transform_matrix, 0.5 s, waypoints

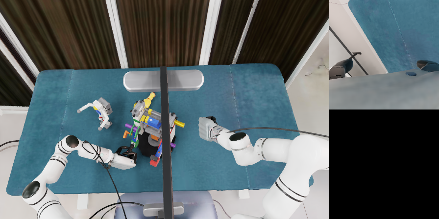R 393 -251 257, 9 -70 -71, 46 66 -60, 101, tips -15 70 143, -23 159 148, -24 69 86, -40 74 74, -55 78 62. L 410 141 83, 82 -27 -51, -56 -57 -60, 15, tips -13 98 114, 3 115 148, 10 72 83, 28 75 80, 45 79 71. Camera -43 0 1238, 49 -2 -87, -6 -100 -1
right matrix: -0.885 0.455 0.095 0.393 0.265 0.662 -0.701 -0.251 -0.382 -0.596 -0.707 0.257; gripper: 0.101; thumb: -0.015 0.070 0.143; index: -0.023 0.159 0.148; middle: -0.024 0.069 0.086; ring: -0.040 0.074 0.074; little: -0.055 0.078 0.062
left matrix: 0.134 -0.564 0.815 0.410 -0.777 -0.570 -0.266 0.141 0.615 -0.598 -0.515 0.083; gripper: 0.015; thumb: -0.013 0.098 0.114; index: 0.003 0.115 0.148; middle: 0.010 0.072 0.083; ring: 0.028 0.075 0.080; little: 0.045 0.079 0.071

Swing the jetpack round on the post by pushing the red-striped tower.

right matrix: -0.885 0.455 0.095 0.393 0.265 0.662 -0.701 -0.250 -0.382 -0.595 -0.707 0.257; gripper: 0.106; index: -0.023 0.158 0.148
left matrix: 0.134 -0.564 0.815 0.411 -0.777 -0.571 -0.267 0.139 0.616 -0.597 -0.514 0.082; gripper: 0.000
